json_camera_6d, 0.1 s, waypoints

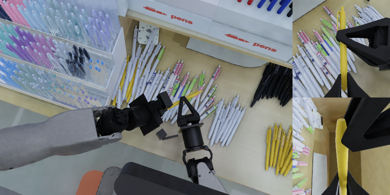R 114 9 1107, -21 -95 22, 0 -22 -97, 10. L 49 37 1090, 65 -14 75, 43 88 -21, 8. Camera 1193, 0 -23 -97
{"right": {"position": [0.114, 0.009, 1.107], "rotation": [-0.977, 0.206, -0.046, -0.001, -0.225, -0.974], "gripper": 0.010}, "left": {"position": [0.049, 0.037, 1.090], "rotation": [0.628, -0.464, -0.625, 0.435, 0.875, -0.213], "gripper": 0.008}}

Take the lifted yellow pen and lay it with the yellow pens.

{"right": {"position": [0.112, 0.011, 1.107], "rotation": [-0.975, 0.215, -0.053, 0.001, -0.232, -0.973], "gripper": 0.003}, "left": {"position": [0.048, 0.036, 1.091], "rotation": [0.633, -0.463, -0.621, 0.430, 0.877, -0.216], "gripper": 0.002}}
